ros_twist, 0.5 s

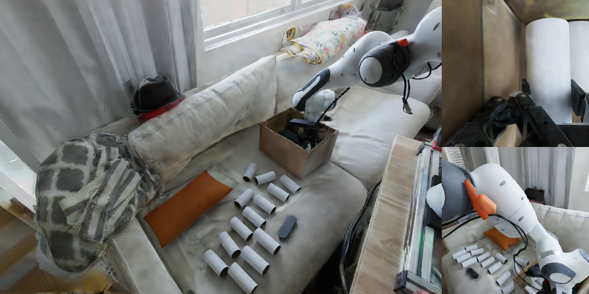R 427 -310 247, -24 44 -86, 91 -20 -36, 44. Camera 275 543 1071, 47 -54 -70, -79 -61 -6

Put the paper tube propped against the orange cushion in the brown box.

twist: {linear: {x: -0.001, y: 0.003, z: -0.009}, angular: {x: 0.00, y: 0.00, z: 0.00}}
gripper: {position: 0.004}
